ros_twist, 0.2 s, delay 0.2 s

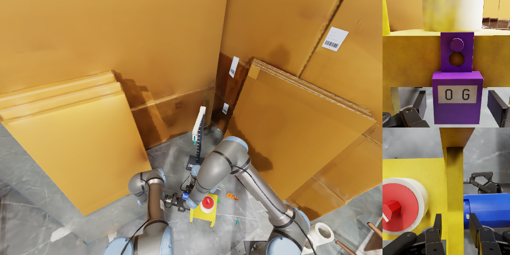R 417 6 334, -13 3 -99, 21 98 0, 35. L 420 32 94, -20 -98 -8, -98 20 0, 73. Camera -73 52 1576, 70 -1 -72, 0 -100 2

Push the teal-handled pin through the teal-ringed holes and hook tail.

right_twist: {linear: {x: 0.005, y: -0.003, z: 0.045}, angular: {x: 0.00, y: 0.00, z: 0.00}}
right_gripper: {position: 0.035}
left_twist: {linear: {x: 0.004, y: 0.024, z: 0.003}, angular: {x: 0.00, y: 0.00, z: 0.00}}
left_gripper: {position: 0.074}
